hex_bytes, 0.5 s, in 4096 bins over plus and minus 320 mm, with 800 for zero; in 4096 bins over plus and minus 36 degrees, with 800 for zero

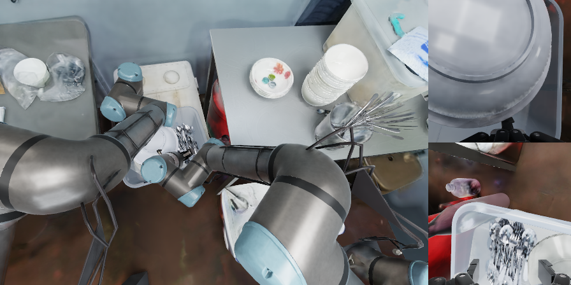R -30 916 260, 23 89 38, -83 39 -40, 74. L -236 919 396, -12 97 -20, -88 -20 -43, 0. Camera 701, 11 93 34, 99 -11 0

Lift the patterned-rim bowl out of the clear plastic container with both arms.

8047F17CF8018008302728108037D680480580BFFF
